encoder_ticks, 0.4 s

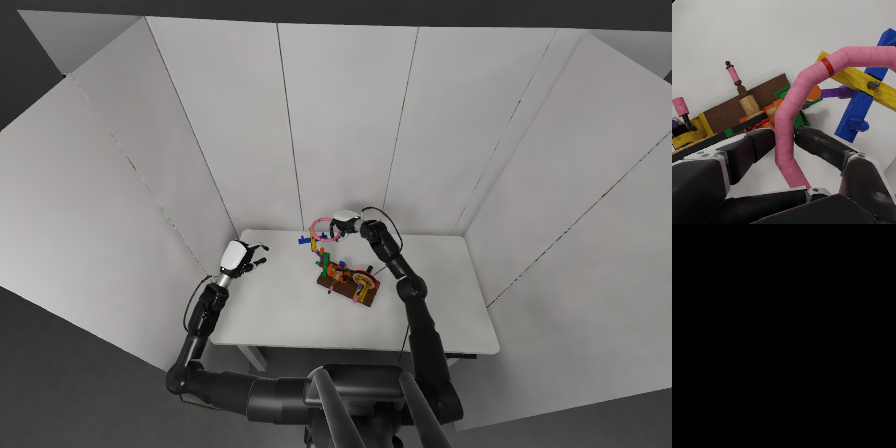R joints -72 -12 31 35 -25 13 54, 581 50 278, -21 30 -93, 78 62 3, 13, tips -7 133 174, -5 167 175, -9 119 109, -35 125 113, -59 129 105. L joints -13 64 -5 -9 0 -13 -4, 465 308 332, 47 -66 -58, 60 -24 76, 27, tips 8 125 180, 8 175 179, 12 121 112, 39 124 115, 64 129 106. Camera -107 55 1200, 64 -1 -77, 1 -100 1
1229,1915,2401,2442,1760,2191,2657,13,-7,133,174,-5,167,175,-9,119,109,-35,125,113,-59,129,105,1905,2776,1992,1945,2052,1901,2008,27,8,125,180,8,175,179,12,121,112,39,124,115,64,129,106

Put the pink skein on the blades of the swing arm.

1156,2016,2444,2615,1738,2103,2602,0,-7,133,175,-5,167,175,-9,119,108,-35,125,113,-59,129,105,1905,2776,1992,1945,2052,1901,2008,32,8,125,180,8,174,178,12,121,112,39,124,115,64,129,106
